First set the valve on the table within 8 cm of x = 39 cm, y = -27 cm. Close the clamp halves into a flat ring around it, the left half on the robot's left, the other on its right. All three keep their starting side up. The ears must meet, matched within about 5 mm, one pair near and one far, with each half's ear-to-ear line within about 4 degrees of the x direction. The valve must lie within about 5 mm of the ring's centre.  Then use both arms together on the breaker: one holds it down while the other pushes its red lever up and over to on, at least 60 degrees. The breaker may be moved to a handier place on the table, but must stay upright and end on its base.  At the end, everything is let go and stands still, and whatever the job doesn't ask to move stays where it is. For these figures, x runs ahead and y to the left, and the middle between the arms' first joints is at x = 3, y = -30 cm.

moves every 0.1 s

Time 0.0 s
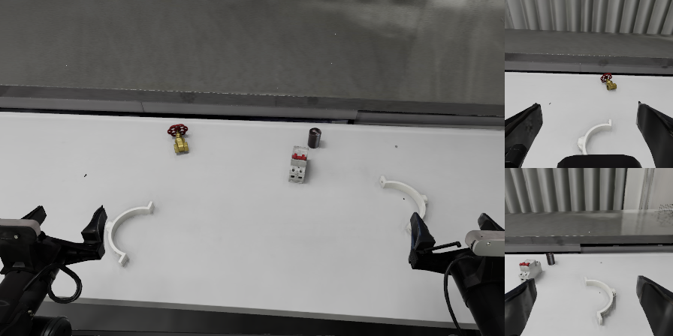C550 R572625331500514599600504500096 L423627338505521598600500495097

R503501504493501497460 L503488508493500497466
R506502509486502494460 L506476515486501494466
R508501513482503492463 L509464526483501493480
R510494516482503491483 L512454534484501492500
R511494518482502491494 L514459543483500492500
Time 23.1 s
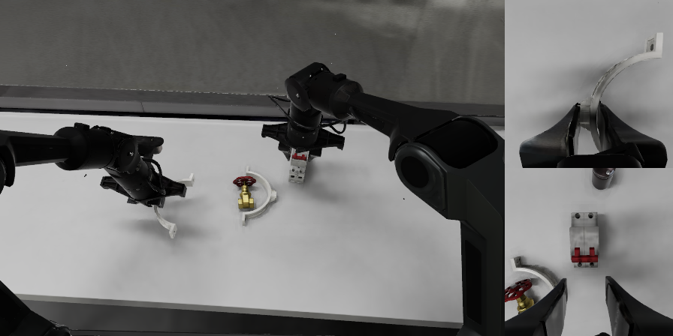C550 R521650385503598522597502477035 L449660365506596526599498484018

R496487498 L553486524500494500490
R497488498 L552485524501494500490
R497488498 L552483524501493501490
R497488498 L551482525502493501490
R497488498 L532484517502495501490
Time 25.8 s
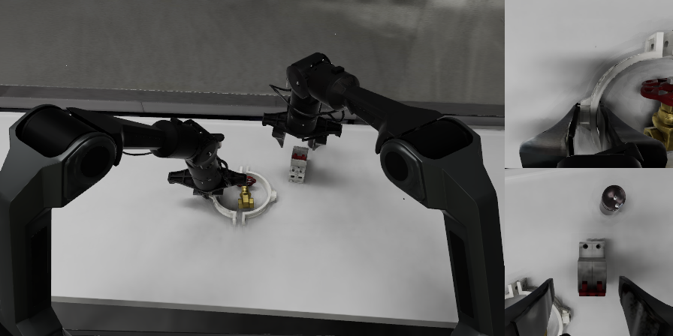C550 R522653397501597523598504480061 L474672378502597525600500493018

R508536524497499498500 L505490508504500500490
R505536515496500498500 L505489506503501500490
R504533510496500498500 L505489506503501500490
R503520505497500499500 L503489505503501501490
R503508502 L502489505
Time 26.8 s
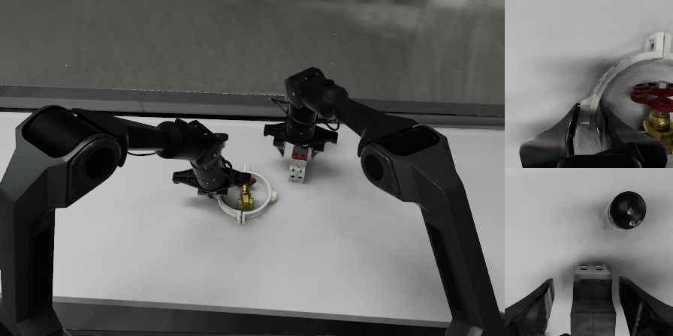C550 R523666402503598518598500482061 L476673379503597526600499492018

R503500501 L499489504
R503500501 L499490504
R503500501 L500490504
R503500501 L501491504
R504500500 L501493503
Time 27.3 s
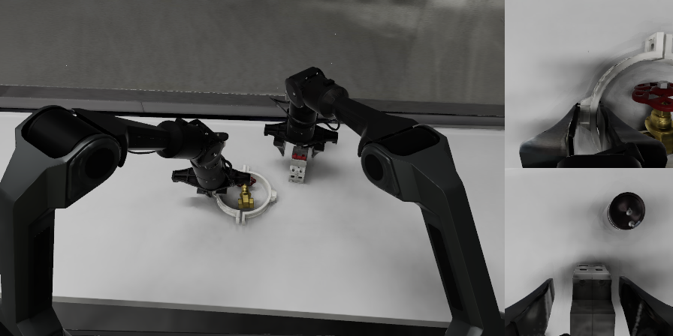C550 R523666402503598518598501481061 L475672379501596526600501492018

R503500500 L501493503
R503500500 L501493503
R502500500 L501493503
R502500500 L501494503
R502500500 L501494503
R502500500 L501495502
R502500500 L501496502
R502500500 L501496502
R502500500 L501496502
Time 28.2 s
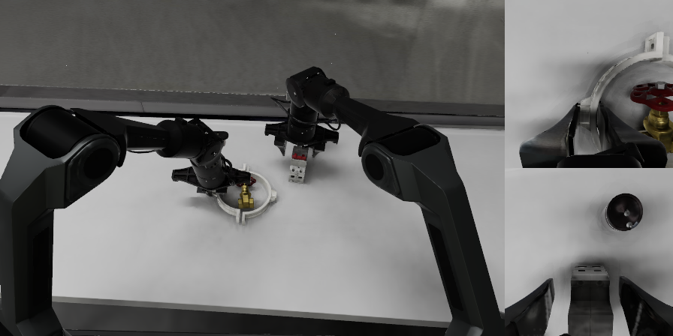C550 R523666402503598518598501481061 L476671379501596527600501492018

L501496502
L501496502
L501497502
L500498501
hold
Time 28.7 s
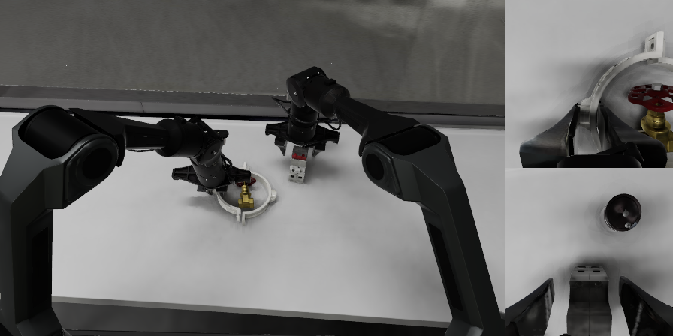C550 R524666402503598518598501481061 L476670380502596527600500492018

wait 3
L500502499
L500504498
L500505497
L500507495
L501506496
L501505497
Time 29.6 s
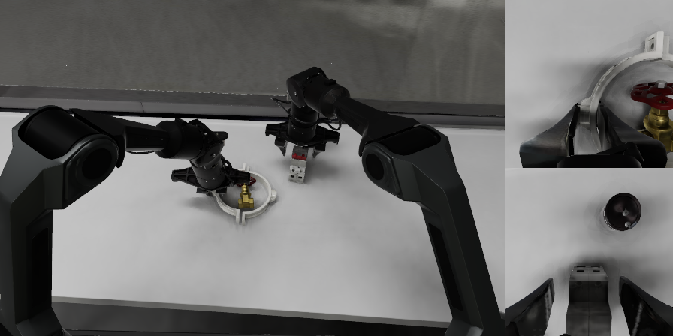C550 R524666402503598517598500481061 L475671379501596527600501493018

L502504499
L501503499
L501503499
L501504498
L501503499
L501503499
L501503499
L501503498
L501503499
L501503499
L501503499
L503503499
L505503499
L504503499
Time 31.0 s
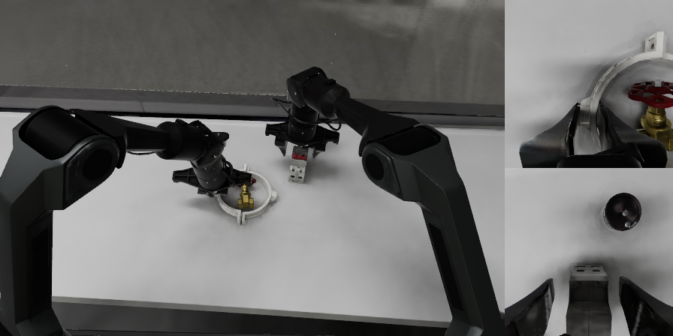C550 R524666402503598517598500481061 L476671379502596528600500492018

L503502499
L502502500
L501503500
L501503500
L501502500
L501503500
L501503500
L501503500
L501502500
L501503500
L501502500
L501502500
R500500500500500500460 L501499500500500500519
R500500500500500500460 L500495500500500500519
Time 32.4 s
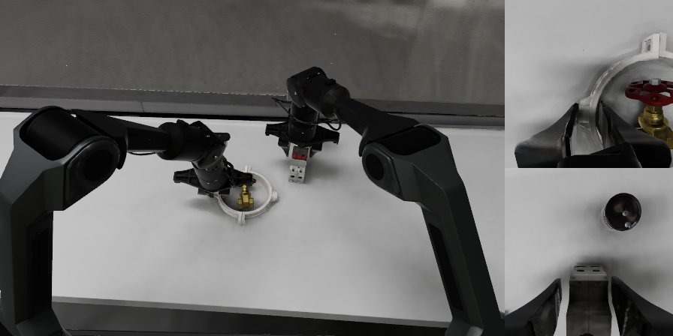C550 R524666402503598517598500481040 L477671378502596528600500492028

R500500500500500500460 L500489500500500500514
R500501500500500500467 L500482500
R500501500500500500467 L499471499
R500500500500500500467 L499462498
R501495498503507502490 L499461492
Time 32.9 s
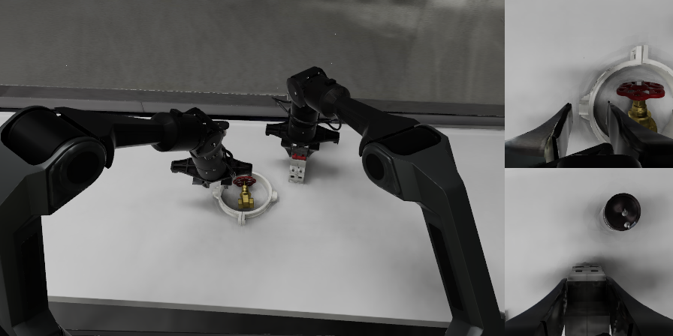C550 R524666401503598517598500480034 L477662379502596529600500492036

R502490496505513503490 L498463487
R506491485504519503490 L498470476
R510492477503521502490 L499474467
R512494471502523501490 L499486473
R513495469501523500490 L498497483497499500500
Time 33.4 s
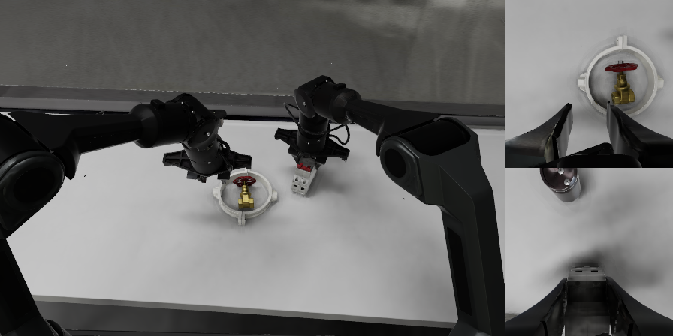C550 R529664391507599515589501454034 L477649371503595530600499491036

R513497469500523500490 L497503492497499501500
R514499469500522500490 L497504495497499501500
R510508478501520500490 L497504496
R506516487501517499490 L498504496
R501514496501510499490 L498504496
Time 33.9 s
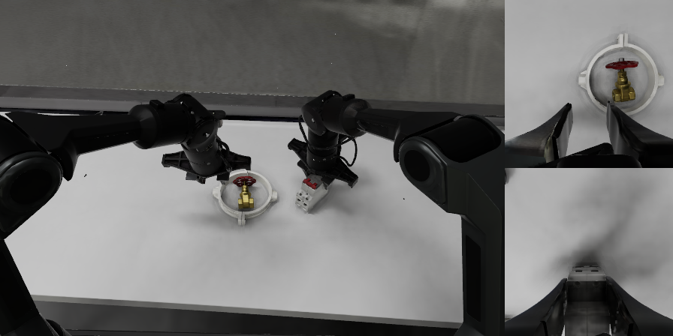C550 R533665379511599512572500430034 L477649371503595530600499491036

R500509500501504499490 L498504496
R499506501 L498504496
R500506501 L498504496
R500506501 L498504496
R500506501 L498504497
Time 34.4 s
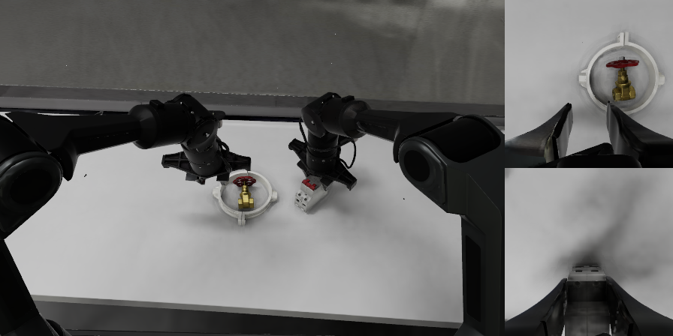C550 R533666379511599512570501428034 L476649370503596529600499492036

R500506501 L498503498
R500506501 L498503499
R500506501 L498503499
R500505500 L499502499
R500505500 L499502499
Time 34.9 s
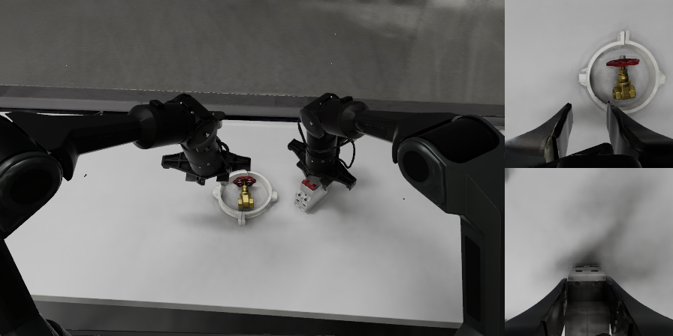C550 R533666380512598513571501429034 L476649370503596528600499492036

R500505500 L499502499
R500505500 L499502499
R500505500 L499502499
R500505500 L499502500
R500505500 L499502500
R500504500 L499502499
R500504500 L499502499
R500504500 L499502500
R500504500 L499502500
R500504500 L499502500
R500504500 L499502499
R499504499 L499502499
R499504499 L499502499
R500504500 L499502500
R500504500500501500514 L511502499503506497465
R500504500500500500511 L523501499506513494465
R499501499494500505508 L533499499509518492480
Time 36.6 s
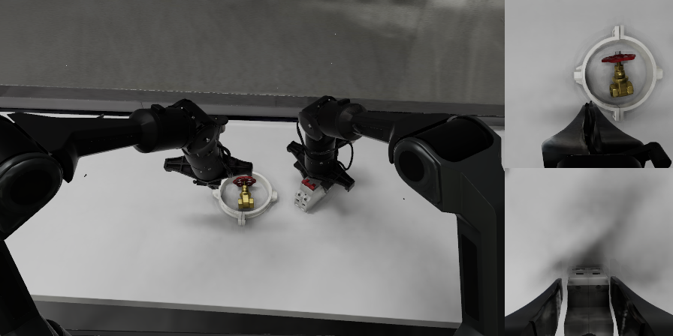C550 R533668380512599512571500429045 L479651369507595529599497485000

R500493497489500510500 L540495500512521490500
R500487497485500515500 L540493500514521489500
R500485494482500516500 L540493500515520488500
R500487493487499512500 L540492499515520488500
R498489493492499507500 L540490498516519488500
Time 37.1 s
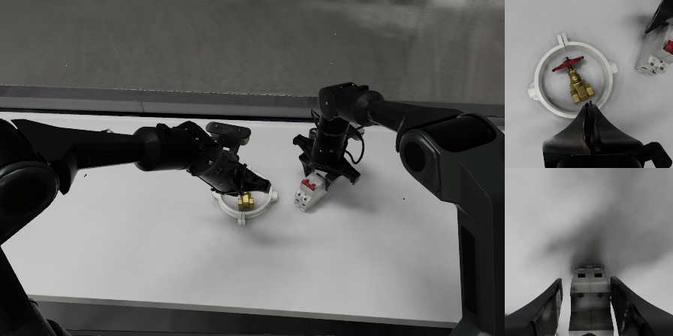C550 R533667381496600497570501429045 L492652366527589537590490458000

R497491493496499504500 L539489498518518488500
R497491494497500502500 L538488497519518488500
R498491494498500502500 L536486497520517487500
R498491494498500502500 L535485496521517487500
R498491494498500502500 L533484496522515486500
